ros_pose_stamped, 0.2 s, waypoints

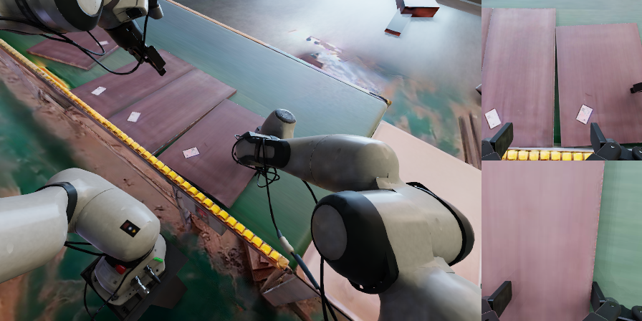R 483 228 12, -4 22 -97, 11 -97 -23, 89. L 365 557 382, 40 0 -92, 0 -100 1, 89. Camera -3 1 788, 52 28 -81, 59 -80 10
right_pose: {position: {x: 0.4828, y: 0.2277, z: 0.0124}, orientation: {x: -0.992, y: -0.056, z: 0.015, w: 0.113}}
right_gripper: {position: 0.0892}
left_pose: {position: {x: 0.3646, y: 0.5567, z: 0.3823}, orientation: {x: 0.979, y: 0.001, z: 0.202, w: 0.003}}
left_gripper: {position: 0.0892}

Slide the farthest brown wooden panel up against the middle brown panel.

right_pose: {position: {x: 0.4686, y: 0.2394, z: 0.0204}, orientation: {x: -0.992, y: -0.026, z: 0.007, w: 0.123}}
left_pose: {position: {x: 0.3647, y: 0.5569, z: 0.3821}, orientation: {x: 0.979, y: 0.001, z: 0.203, w: 0.002}}
